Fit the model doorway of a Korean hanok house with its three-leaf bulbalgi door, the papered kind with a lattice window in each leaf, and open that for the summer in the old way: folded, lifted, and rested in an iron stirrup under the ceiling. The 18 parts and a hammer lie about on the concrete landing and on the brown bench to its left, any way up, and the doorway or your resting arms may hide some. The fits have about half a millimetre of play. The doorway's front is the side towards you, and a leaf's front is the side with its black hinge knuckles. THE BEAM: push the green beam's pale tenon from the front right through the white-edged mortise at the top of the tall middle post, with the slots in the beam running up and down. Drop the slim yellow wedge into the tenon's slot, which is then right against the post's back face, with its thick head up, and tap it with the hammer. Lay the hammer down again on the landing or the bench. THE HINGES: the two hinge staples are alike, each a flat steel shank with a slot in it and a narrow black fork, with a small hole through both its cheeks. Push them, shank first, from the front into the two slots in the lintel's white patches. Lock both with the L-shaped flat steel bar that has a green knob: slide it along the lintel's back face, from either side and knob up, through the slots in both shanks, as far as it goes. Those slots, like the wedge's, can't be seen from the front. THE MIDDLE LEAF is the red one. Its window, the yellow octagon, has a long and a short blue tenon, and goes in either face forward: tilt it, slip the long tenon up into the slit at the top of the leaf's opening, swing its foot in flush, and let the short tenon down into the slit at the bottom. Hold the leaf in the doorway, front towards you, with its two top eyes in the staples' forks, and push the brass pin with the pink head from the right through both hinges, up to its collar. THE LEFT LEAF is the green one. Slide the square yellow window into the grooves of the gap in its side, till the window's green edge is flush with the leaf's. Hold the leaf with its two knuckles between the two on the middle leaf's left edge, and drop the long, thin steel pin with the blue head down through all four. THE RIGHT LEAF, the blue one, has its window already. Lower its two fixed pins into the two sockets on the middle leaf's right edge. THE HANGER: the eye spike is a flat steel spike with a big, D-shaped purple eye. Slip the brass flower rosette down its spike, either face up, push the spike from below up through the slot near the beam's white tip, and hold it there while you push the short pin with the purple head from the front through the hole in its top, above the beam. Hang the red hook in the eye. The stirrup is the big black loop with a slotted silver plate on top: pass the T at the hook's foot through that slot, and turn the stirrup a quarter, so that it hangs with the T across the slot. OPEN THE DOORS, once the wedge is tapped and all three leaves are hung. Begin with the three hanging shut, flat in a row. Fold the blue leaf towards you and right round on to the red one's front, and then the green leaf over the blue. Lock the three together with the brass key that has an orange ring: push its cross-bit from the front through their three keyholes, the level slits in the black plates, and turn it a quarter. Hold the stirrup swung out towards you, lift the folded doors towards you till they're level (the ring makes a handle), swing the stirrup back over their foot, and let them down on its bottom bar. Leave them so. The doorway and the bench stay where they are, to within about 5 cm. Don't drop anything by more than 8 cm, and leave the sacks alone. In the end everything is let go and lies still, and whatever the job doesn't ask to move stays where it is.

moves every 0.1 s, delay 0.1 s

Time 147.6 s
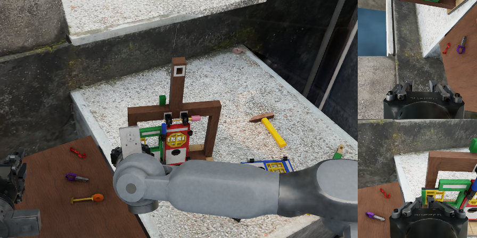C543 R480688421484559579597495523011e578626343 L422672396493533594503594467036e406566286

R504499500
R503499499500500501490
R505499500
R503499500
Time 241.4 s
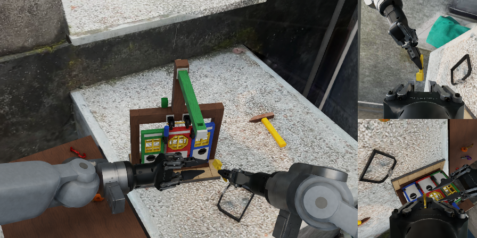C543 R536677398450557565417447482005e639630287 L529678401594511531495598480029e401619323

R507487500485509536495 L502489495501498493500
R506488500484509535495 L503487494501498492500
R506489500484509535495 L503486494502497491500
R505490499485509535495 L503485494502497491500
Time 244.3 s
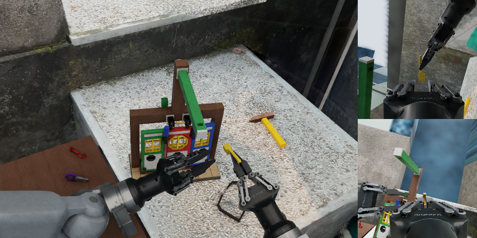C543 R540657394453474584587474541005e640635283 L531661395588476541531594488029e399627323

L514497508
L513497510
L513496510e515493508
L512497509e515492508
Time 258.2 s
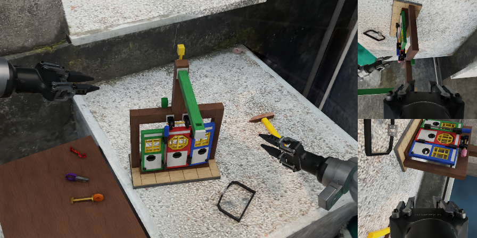C543 R570686436433527569460408497039e632629302 L461636418574544551448489585029e375607291

R522521546516496466500 L459521467497488516500
R523522546516496465500 L460520466497488516500
R522523545516496465500 L459521467497488516500
R521523544516496466500 L463519469497489515500
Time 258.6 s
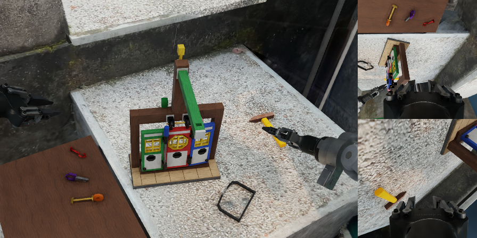C543 R578695454447543573421443476039e622627316 L440645407549562562436477574029e368607274

R520525541515496466500 L464518472497490514500e495501472
R518521534512497472500 L476512480498493510500e498495479
R514517528510497477500 L484509486499495506500
R512512519506499484500 L491506491500498503500
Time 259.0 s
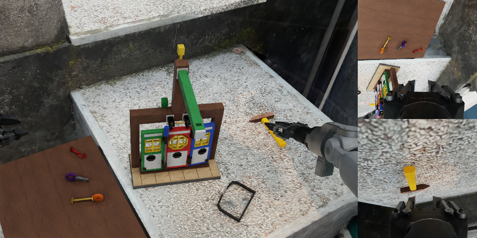C543 R585703469463548579407488464039e610629327 L426651398528570565432467565029e365607264

R507509511503499491500 L495503495500499502500e503490493
R504504505502499496500 L499501498e504487496
R502504500
R500503499
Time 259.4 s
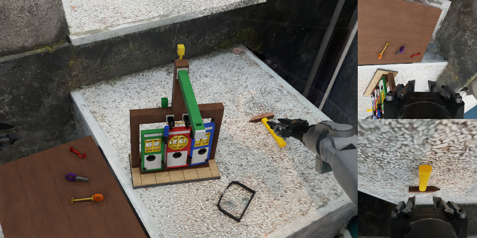C543 R588705474468549581407501463039e605631331 L424652396525571566431465564029e365606262

R500502499 L502500499
R500502499 L502500499
R500502499
R500502499
R500502499
R500502499
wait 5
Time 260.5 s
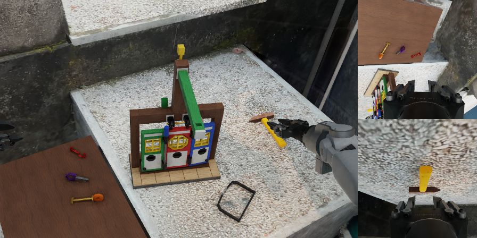C543 R588705473468549581407501463039e605631331 L424652396525571566431465564029e365606262

R498506504
R496512509500501499500
R495514513
R494512514
R498510512
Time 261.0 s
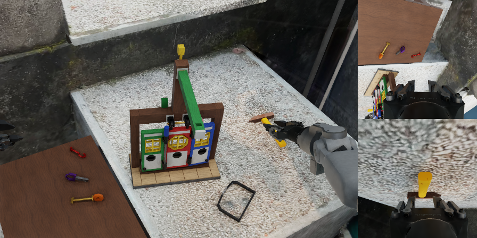C543 R586711477469549581407502463039e601636334 L424652396525571566431465564029e365606262

R499509510
R500506508
R499504506
R499502505
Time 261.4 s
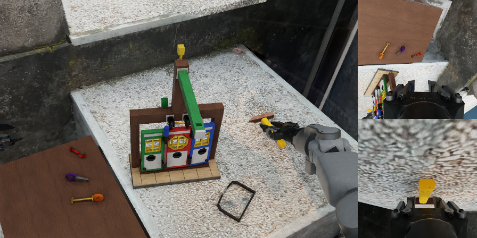C543 R585714480469549581407503463039e595643336 L424652396525571566431465564029e365606262

R499502503
R500502501e496498502
R500502500e497497501
R500502499499500498461
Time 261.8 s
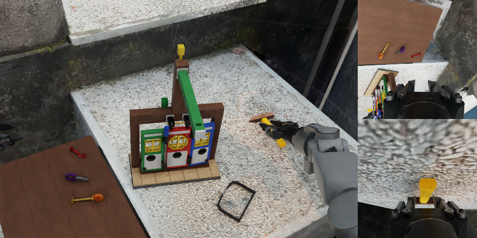C543 R585714481469548582407502464039e593644337 L424652396525571566431465564029e365606262

R500502499499501499461
R500502499499500500472
R500502499499500500481
R501502499500500500481
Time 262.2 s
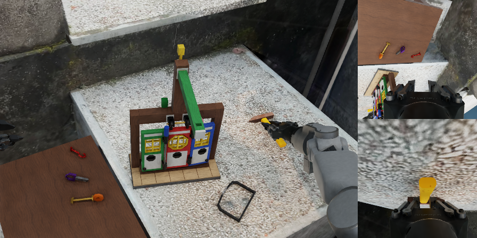C543 R585714481470549582407503464020e592644338 L424652396525571566431465564029e365606262

R501502500500500500481
R500502499
R501502499
hold
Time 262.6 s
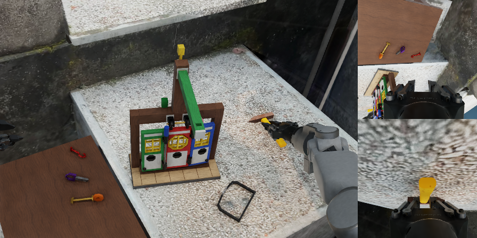C543 R585714481469549582407503463020e592644338 L424652396525571566431465564029e365606262

hold
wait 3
R500494500
R500486500
R498472499499500501490
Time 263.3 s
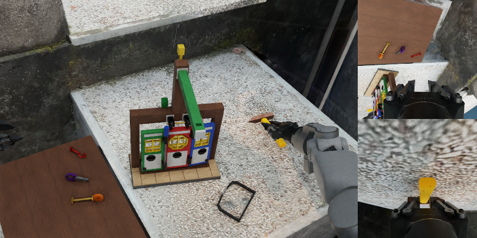C543 R584714480469550581407502464020e593642337 L424652396525571566431465564029e365606262

R496459500500501503490
R485446494498500509490
R474445485495499515490
R466440482494499519490
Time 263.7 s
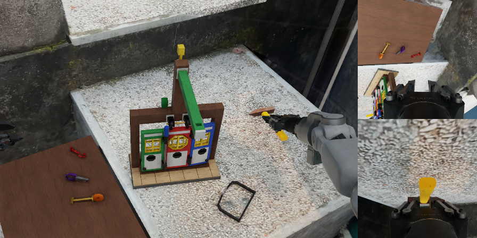C543 R581702477466552578407493464020e599630334 L424652396525571566431465564029e365606262

R463438480493499520490
R463437480494499519490
R464437480494499519490
R464438480493499520490
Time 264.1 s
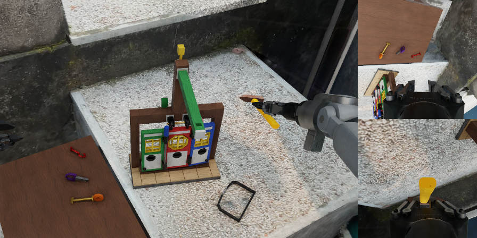C543 R567681468451549572413464466020e607618328 L424652396525571566431465564029e365606262

R464437480493500520490
R465437480494500519490
R464437479494499519490e508481486
R464438478493499519490e507482487
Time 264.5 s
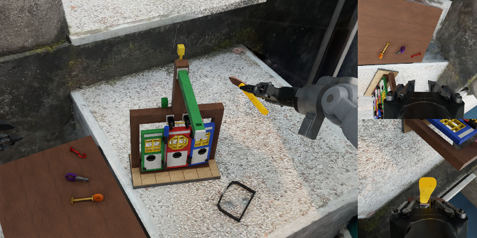C543 R553660459438542566427437472020e612611321 L424652396525571566431465564029e365606262

R466440478493499519490
R466439478494499519490
R466439478494499519490
R464438477493499520490
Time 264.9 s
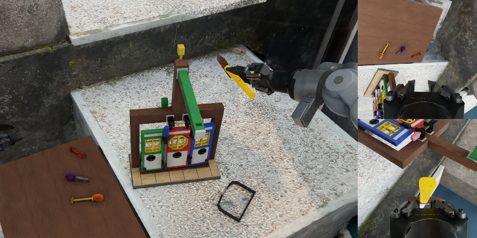C543 R539640451428531562447417481020e615606317 L424652396525571566431465564029e365606262

R465439477493499519490
R466439477494499519490
R467439477494499519490
R471447479494499516490
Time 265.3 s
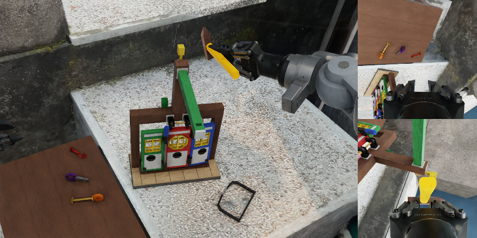C543 R524619442420517558473404491020e616603313 L424652396525571566431465564029e365606262

R475453482495500514490
R479458485497500513490
R481462486497499511490
R488471491498500508490
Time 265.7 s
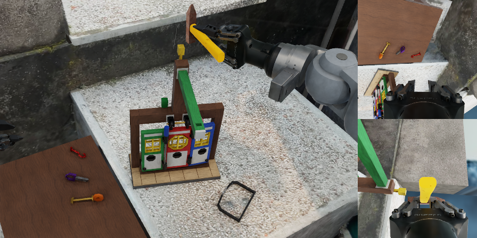C543 R514604435418506557492400499020e617601312 L424652396525571566431465564029e365606262

R492476494500500506490
R496484497500500503490
R500488500
R501489501e501504501
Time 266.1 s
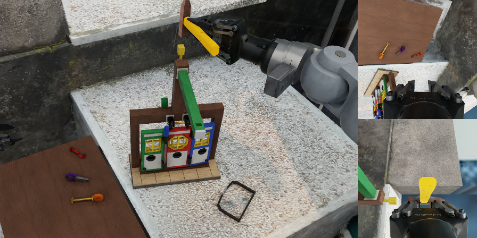C543 R511600433417503556497400501020e617601311 L424652396525571566431465564029e365606262

R501489501e501504501
R502490502
R502491502
R502491502
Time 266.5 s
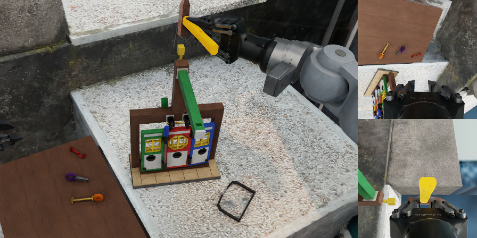C543 R511599433417503556497400501020e617602312 L424652396525571566431465564029e365606262

R502491502
R502491502
R502491502
R502492501
R501495500
R501496500
